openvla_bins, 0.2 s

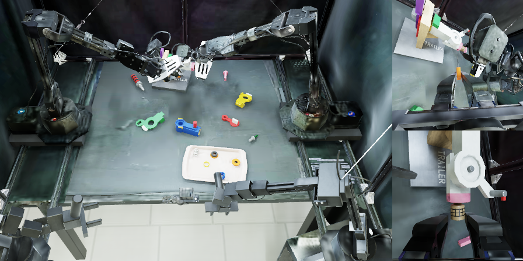R 20 -260 1429, -18 16 97, 19 -96 19, 20. L -69 -216 1325, 54 -1 84, 78 -36 -51, 9. Camera 1017, 0 -65 -76

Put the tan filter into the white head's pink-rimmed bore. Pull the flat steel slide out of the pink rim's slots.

128 127 128 128 128 128 0 128 128 128 128 128 128 0
